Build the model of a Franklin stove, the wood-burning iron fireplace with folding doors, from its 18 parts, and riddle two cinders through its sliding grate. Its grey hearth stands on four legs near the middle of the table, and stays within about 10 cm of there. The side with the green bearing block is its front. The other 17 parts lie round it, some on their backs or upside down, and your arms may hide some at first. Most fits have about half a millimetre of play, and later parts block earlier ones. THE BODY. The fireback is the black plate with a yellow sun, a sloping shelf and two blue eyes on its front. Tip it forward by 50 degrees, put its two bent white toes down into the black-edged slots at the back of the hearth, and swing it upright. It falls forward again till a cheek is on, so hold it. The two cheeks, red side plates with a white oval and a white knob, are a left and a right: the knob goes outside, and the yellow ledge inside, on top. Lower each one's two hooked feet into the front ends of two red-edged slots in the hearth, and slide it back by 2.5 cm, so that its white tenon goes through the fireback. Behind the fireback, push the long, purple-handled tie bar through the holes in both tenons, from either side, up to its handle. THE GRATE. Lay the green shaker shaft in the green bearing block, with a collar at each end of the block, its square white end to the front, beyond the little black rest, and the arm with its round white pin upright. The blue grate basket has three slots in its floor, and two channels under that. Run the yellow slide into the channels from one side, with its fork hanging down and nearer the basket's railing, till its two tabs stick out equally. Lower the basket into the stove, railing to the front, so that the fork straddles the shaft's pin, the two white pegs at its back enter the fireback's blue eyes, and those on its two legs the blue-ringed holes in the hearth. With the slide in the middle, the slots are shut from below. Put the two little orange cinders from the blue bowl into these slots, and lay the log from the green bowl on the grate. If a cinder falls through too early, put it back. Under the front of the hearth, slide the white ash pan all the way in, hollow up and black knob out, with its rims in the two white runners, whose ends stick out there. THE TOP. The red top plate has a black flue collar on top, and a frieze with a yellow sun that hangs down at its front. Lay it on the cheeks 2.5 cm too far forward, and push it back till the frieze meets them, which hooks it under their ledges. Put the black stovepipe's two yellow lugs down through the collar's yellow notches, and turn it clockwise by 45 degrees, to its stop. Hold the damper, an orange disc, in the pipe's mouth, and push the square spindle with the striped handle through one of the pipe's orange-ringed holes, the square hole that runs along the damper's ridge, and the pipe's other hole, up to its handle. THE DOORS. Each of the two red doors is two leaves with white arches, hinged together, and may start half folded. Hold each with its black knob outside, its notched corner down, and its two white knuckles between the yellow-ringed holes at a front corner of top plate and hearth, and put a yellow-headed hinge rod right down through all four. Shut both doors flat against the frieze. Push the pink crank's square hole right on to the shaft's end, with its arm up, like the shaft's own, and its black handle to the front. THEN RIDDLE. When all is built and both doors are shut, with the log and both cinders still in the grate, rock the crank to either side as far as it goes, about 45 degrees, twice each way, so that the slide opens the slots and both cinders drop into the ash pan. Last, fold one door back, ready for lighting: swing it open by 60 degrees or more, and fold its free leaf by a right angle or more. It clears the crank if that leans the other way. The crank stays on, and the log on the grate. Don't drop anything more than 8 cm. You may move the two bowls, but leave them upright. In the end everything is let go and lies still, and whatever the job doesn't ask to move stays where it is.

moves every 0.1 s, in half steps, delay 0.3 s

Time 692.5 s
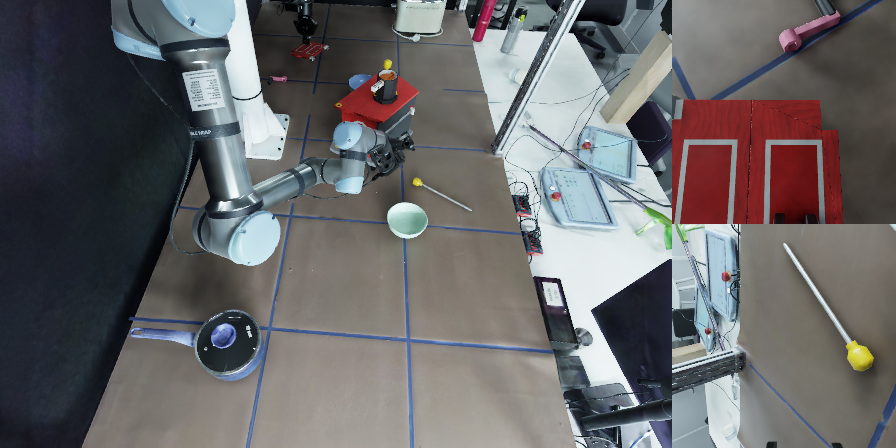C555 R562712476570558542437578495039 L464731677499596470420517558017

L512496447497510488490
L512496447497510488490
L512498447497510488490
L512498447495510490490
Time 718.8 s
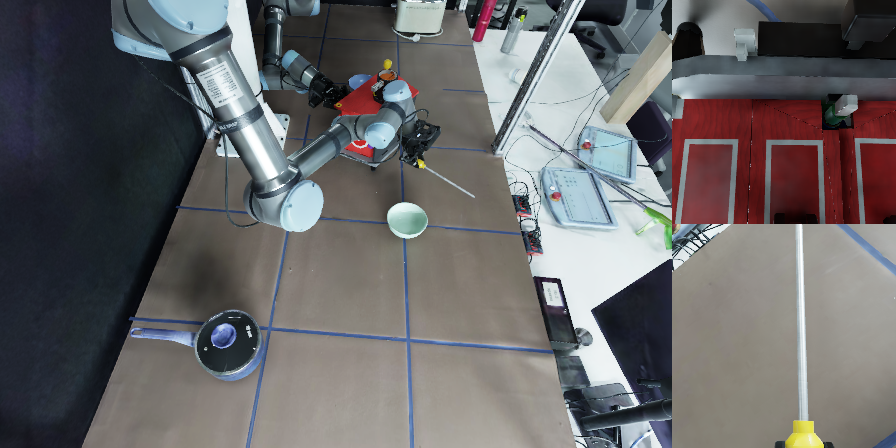C555 R574727477540592502438528426028 L515716533576526440562500578017

R479454508516510499490
R479454508516510499490
R479454508516510499490
R479454508516510499490
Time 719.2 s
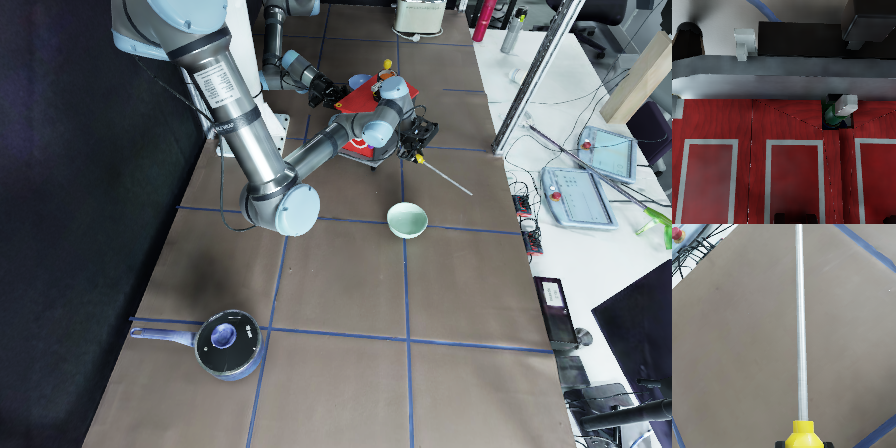C555 R571722478541591506436534431028 L515716533576526440562500578017

R477454508516510499490
R477454508516510499490
R477454510516510499490
R477454510516510499490
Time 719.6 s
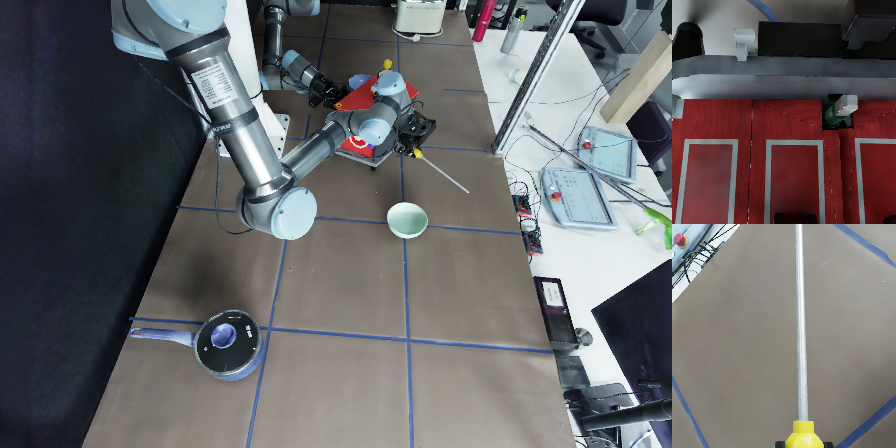C555 R569717479542590511433539436028 L515716533576526440562500578017

R477456510516510499490
R475456510516510499490
R475456510518510499490
R475456510518510501490
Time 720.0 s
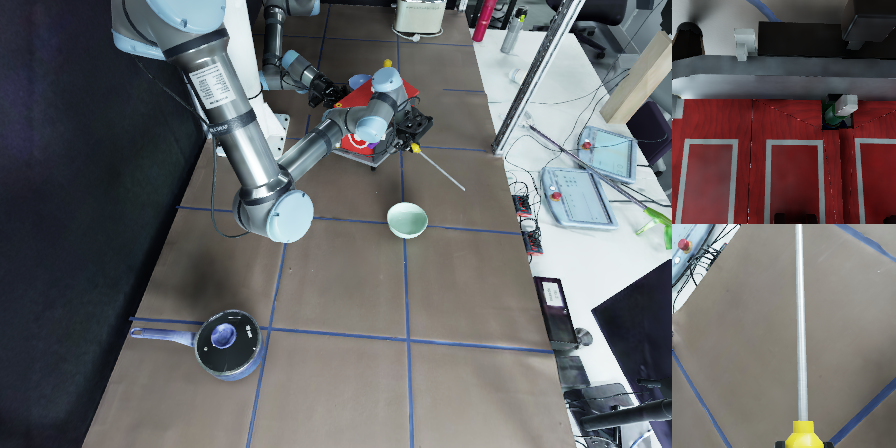C555 R566711480543589515431543442028 L515716533576526440562500578017

R475456510518510501490
R475456510516510501490
R475456510516508501490
R475456510516508501490
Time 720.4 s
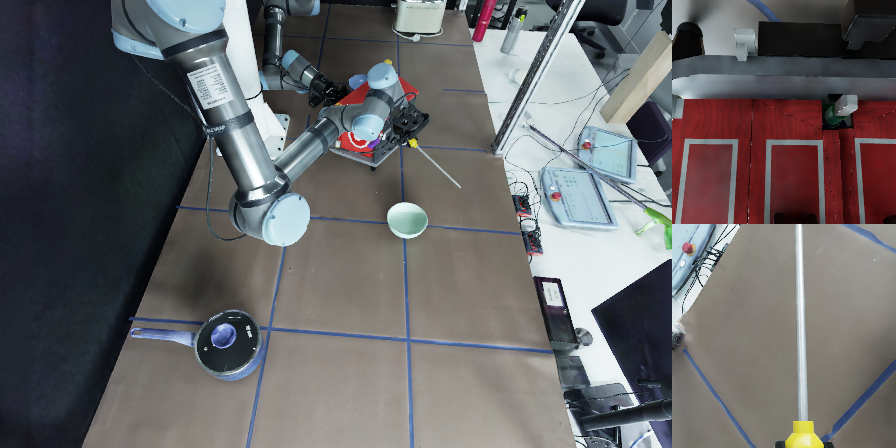C555 R564706481544588519429547448028 L515716533576526440562500578017

R475456510516508501490
R473456512516508501490
R473456512516508501490
R473456512516508501490
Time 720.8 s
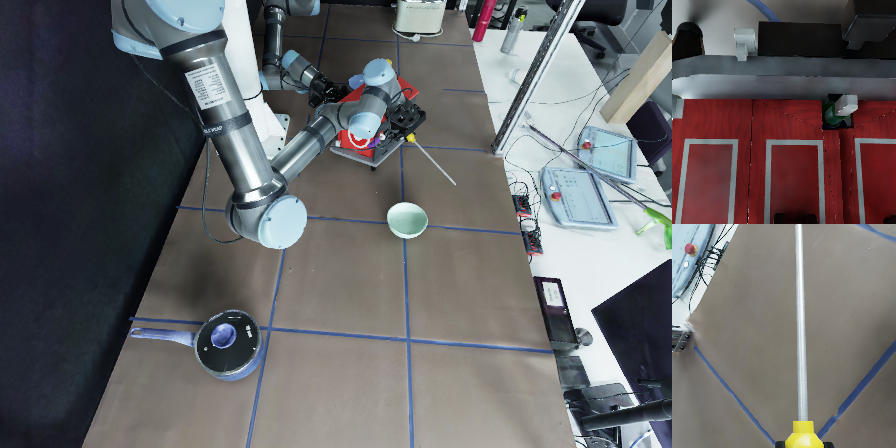C555 R561701483545586523427550454028 L515716533576526440562500578017

R473458512516508501490
R473458512516508501490
R473458512516508501490
R473458512516508503490
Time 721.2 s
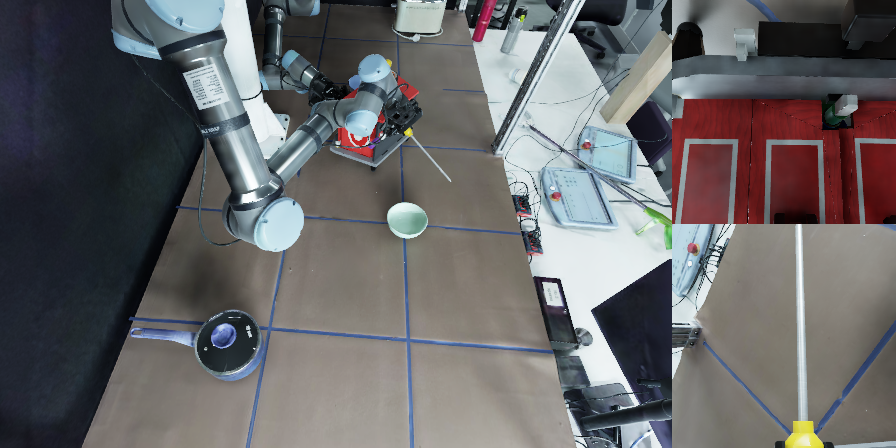C555 R558696484545585527425553460028 L515716533576526440562500578017

R473456512516508503490
R473456512516508503490
R473456512516508503490
R473456512514508503490
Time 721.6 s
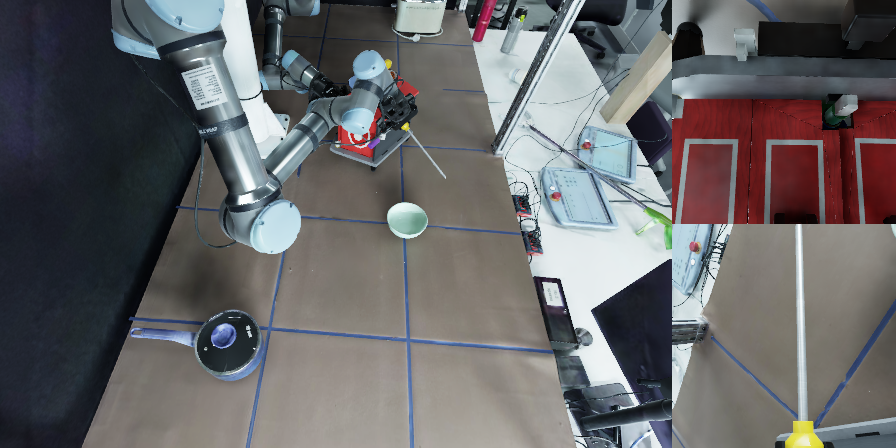C555 R555692486546583532424555466028 L515716533576526440562500578017

R473458512514508503490
R473458512514508503490
R473458512514508503490
R473458512516508503490
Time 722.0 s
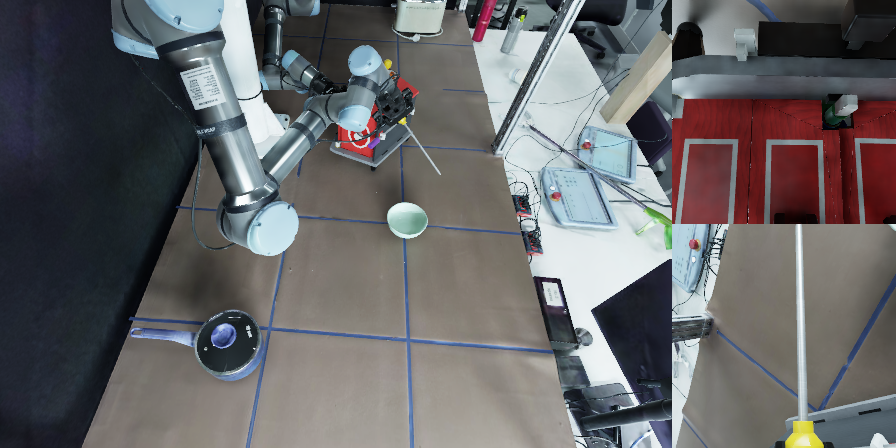C555 R552687487546581535422556472028 L515716533576526440562500578017

R473458512516506503490
R473458512516506503490
R471458512516506503490
R471456514516506503490
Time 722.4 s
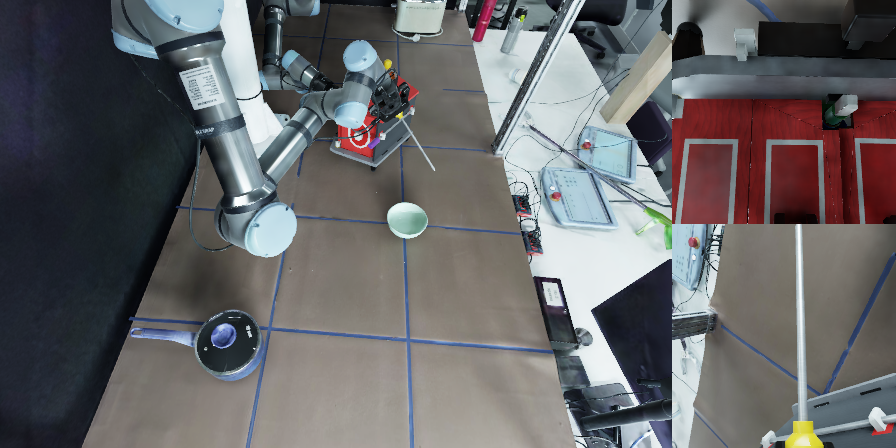C555 R549682489546580539421557478028 L515716533576526440562500578017

R473458514514506503490
R473458514514506505490
R473458514514506505490
R471458512516506505490
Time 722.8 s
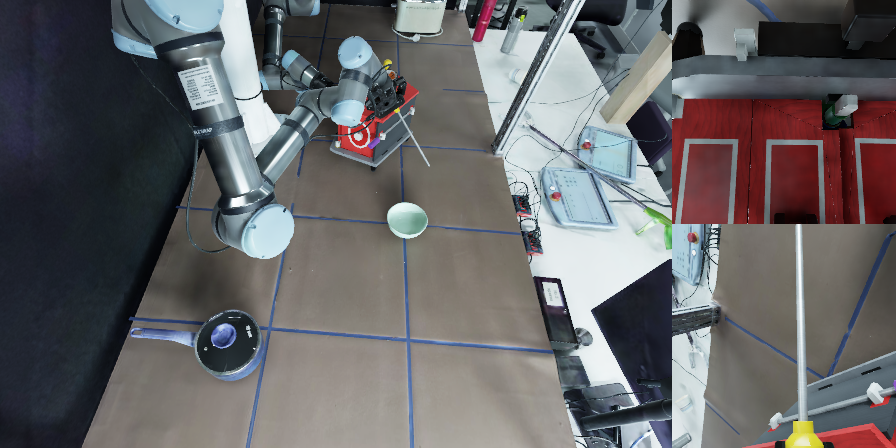C555 R545677491546578543419557484028 L515716533576526440562500578017

R471458512516506505490
R471458512516506505490
R471458514516506505490
R471458514514506505490
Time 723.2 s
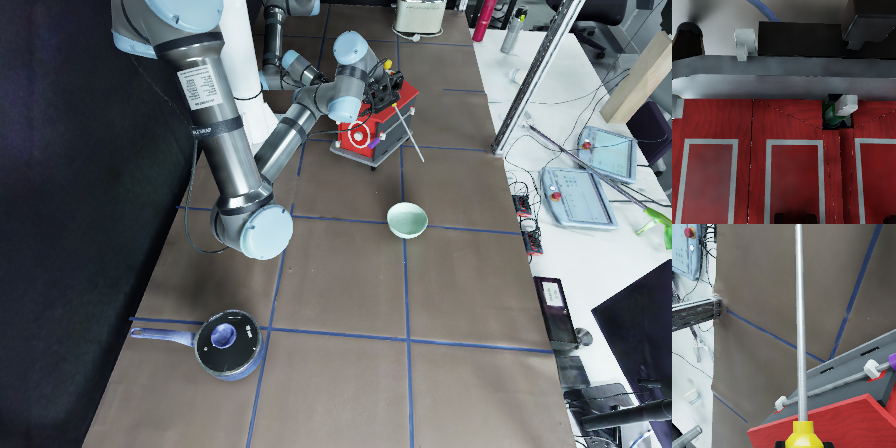C555 R542672492546576546418556489028 L515716533576526440562500578017

R471458514514506505490
R471458514514506505490
R471458514514506505490
R471458514514506505490
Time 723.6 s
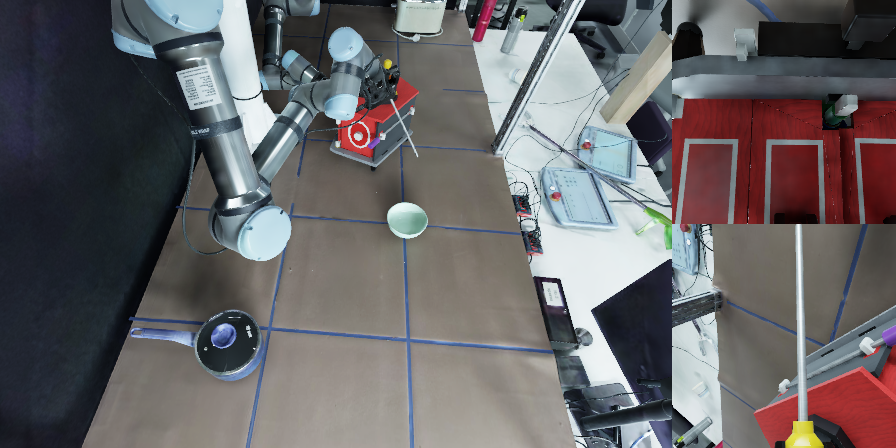C555 R539667494546573550417555495028 L515716533576526440562500578017

R469460515516506505490
R469460515517506507490
R469460515517504507490
R469460515517504507490
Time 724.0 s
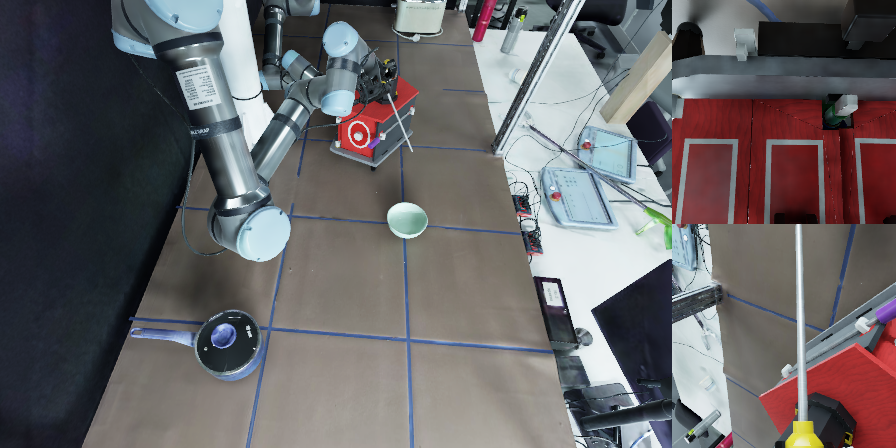C555 R536662496546571553416554501028 L515716533576526440562500578017

R469460515515504507490
R469460515515504507490
R471460514515504507490
R469458515515504507490
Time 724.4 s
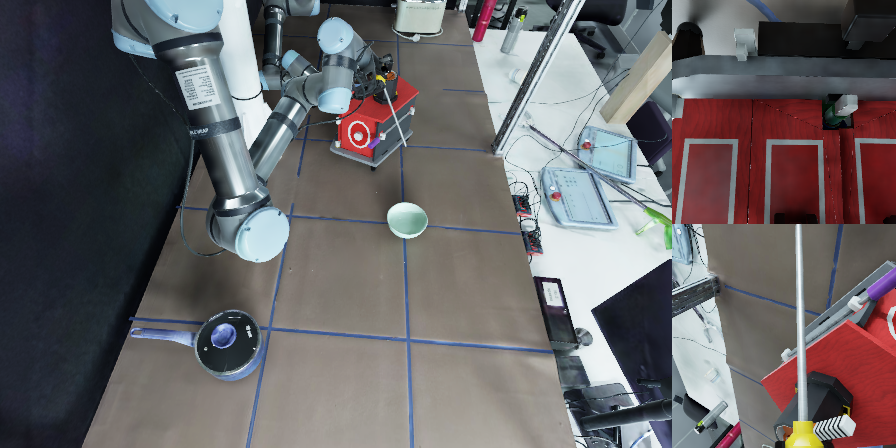C555 R533658498545569557414551506028 L515716533576526440562500578017

R469458515515504507490
R469458515517506507490
R469458515517506507490
R469460515517506507490
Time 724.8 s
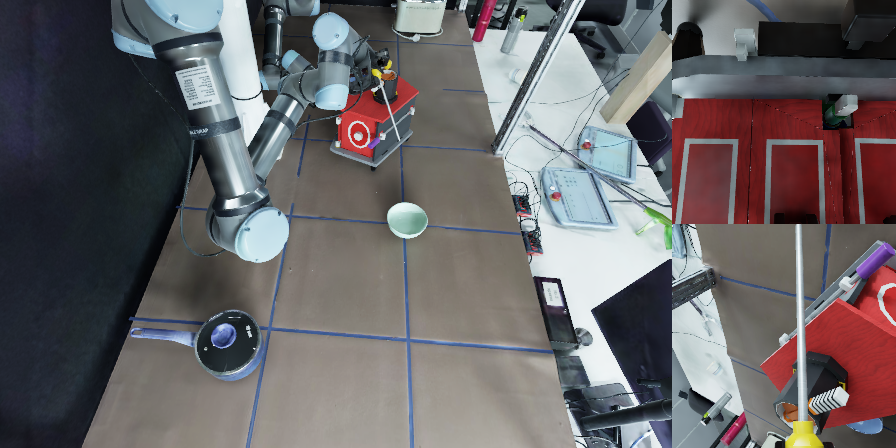C555 R530653499544566560413548511028 L515716533576526440562500578017

R469462515515504507490
R469462515515504507490
R469462515515504507490
R467460515517502509490
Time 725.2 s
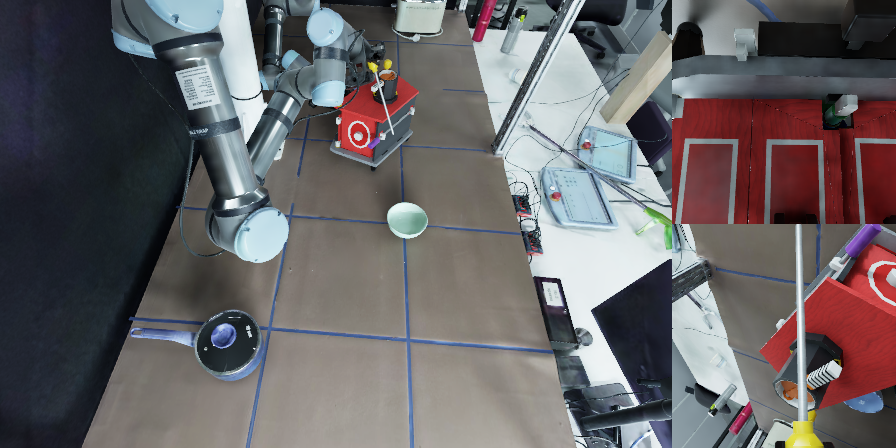C555 R526648501544564563412545516028 L515716533576526440562500578017

R467460515517502509490
R465460515517502509490
R467460515517504509490
R467462513517504509490
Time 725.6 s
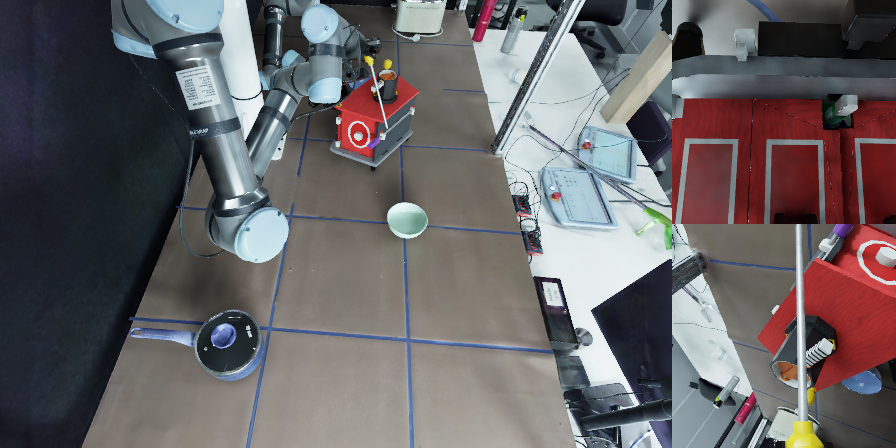C555 R523644503544561566411542520028 L515716533576526440562500578017

R465462515517504509490
R465462515517504511490
R465462515517502511490
R465462515517502511490
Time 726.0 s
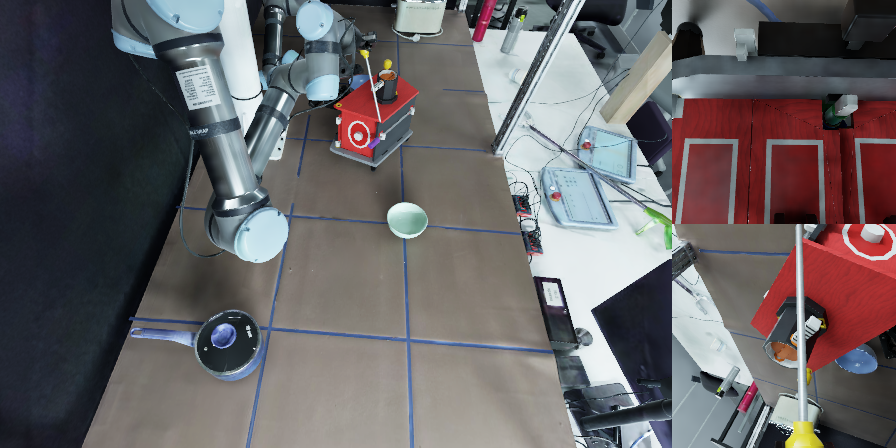C555 R520639504542558570410537524028 L515716533576526440562500578017

R465462515517502511490
R465464515517502511490
R463464515519502512490
R461464515519502512490
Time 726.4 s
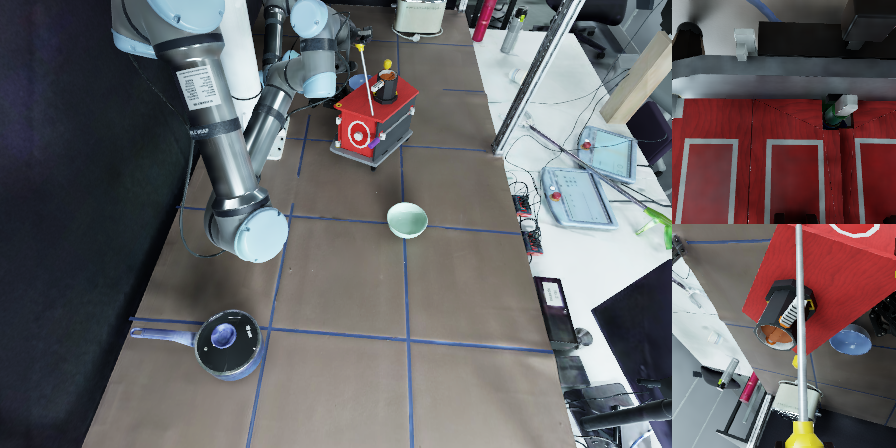C555 R516635506541554573409531528028 L515716533576526440562500578017

R461464515519502512490
R459468515521502514490
R459470515521502516490
R457476516526502518490
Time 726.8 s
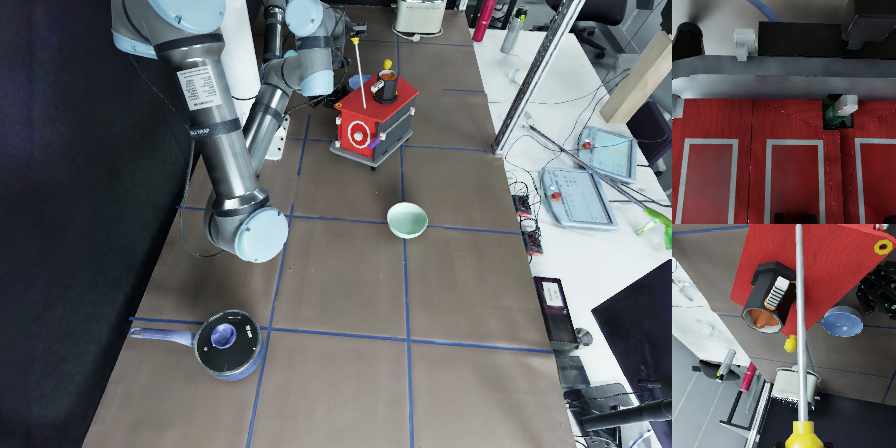C555 R512630508540551577408525531028 L515716533576526440562500578017

R457484516526502518490
R465490513521502516490
R471500510519500514490
R477510508517500513490
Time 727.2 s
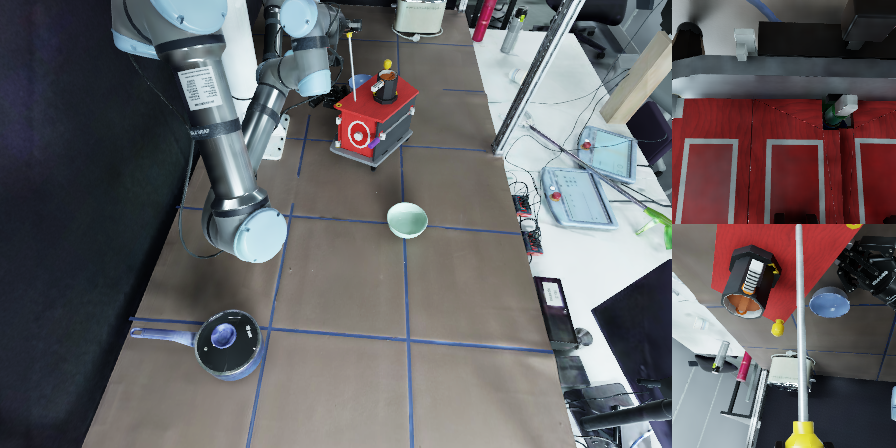C555 R508627510537546581407516534028 L515716533576526440562500578017

R481516508517500513490
R486518505513500511490
R490520503509500509490
R494520502506500505490
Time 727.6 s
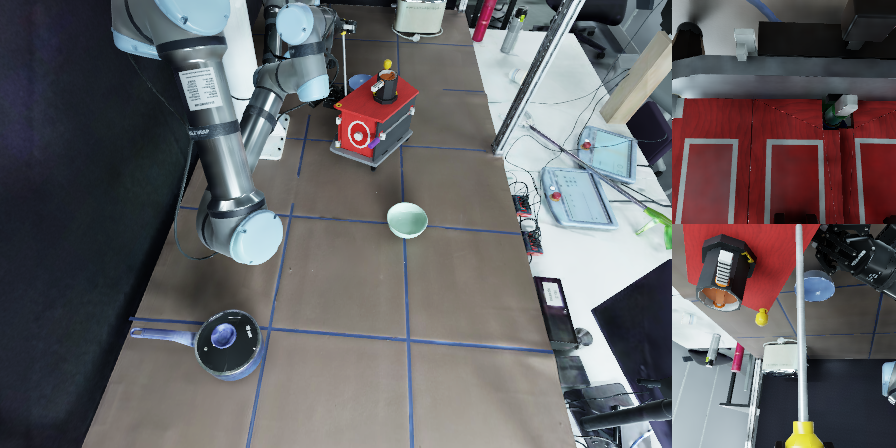C555 R504626511535541584407507535028 L515716533576526440562500578017

R496522502504500506490
R496522502504500504490
R496520500
R496518500
